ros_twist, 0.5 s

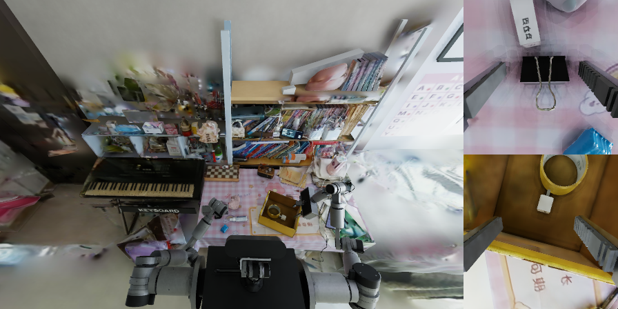R 426 -307 148, 8 35 -93, 99 -12 3, 66. L 448 188 23, 22 2 -98, 8 -100 0, 65. Camera -112 44 1203, 70 4 -72, 4 -100 -2

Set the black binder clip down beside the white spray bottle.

right_twist: {linear: {x: 0.000, y: 0.000, z: 0.000}, angular: {x: 0.00, y: 0.00, z: 0.00}}
right_gripper: {position: 0.066}
left_twist: {linear: {x: 0.000, y: 0.000, z: 0.000}, angular: {x: 0.01, y: -0.01, z: 0.02}}
left_gripper: {position: 0.026}
